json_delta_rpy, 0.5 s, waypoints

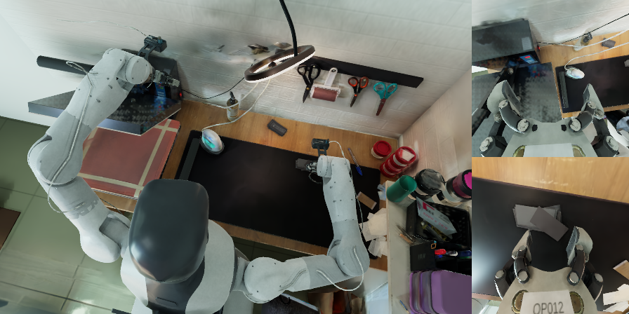R 525 -390 39, 38 8 -92, 15 -99 -2, 72. L 561 256 399, 56 -7 -83, -13 -99 0, 126. Camera -55 -176 1234, 41 11 -91, 25 -97 0

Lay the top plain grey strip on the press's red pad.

{"right": {"position": {"x": 0.4, "y": -11.7, "z": 0.5}, "rotation": {"roll": 0.0, "pitch": -2.7, "yaw": 27.3}, "grip": 0.48}}
